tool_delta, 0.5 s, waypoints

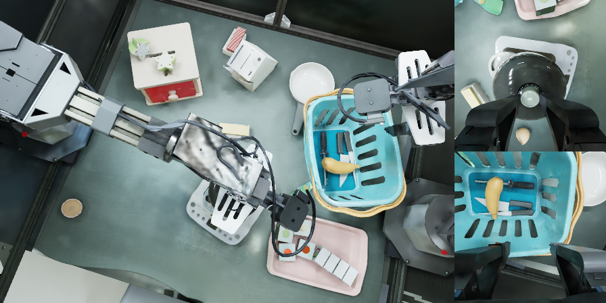R 312 526 197, -1 100 8, -9 -9 99, 46. L 21 588 57, -1 100 1, -46 0 -89, 25. Camera 719, 1 97 23, 100 -1 0

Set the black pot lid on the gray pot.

R500500500500500500501 L501496496500502500475
